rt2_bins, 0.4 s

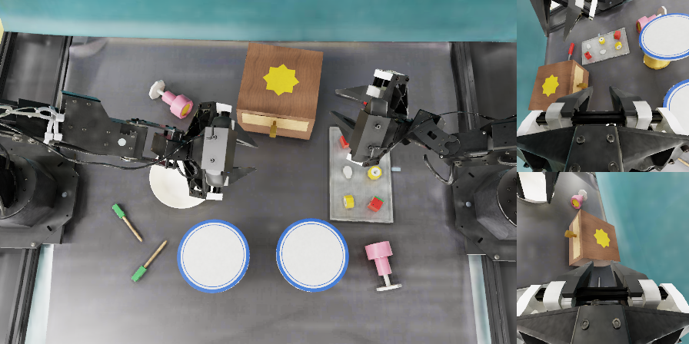R 144 -127 165, 57 66 -49, 76 -19 63, 32. L 54 23 131, 13 -75 -65, -95 9 -29, 33. Camera -173 1 787, 29 1 -96, 3 -100 -1

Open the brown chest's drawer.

0 153 102 121 130 149 125 121 134 124 128 135 141 151 113
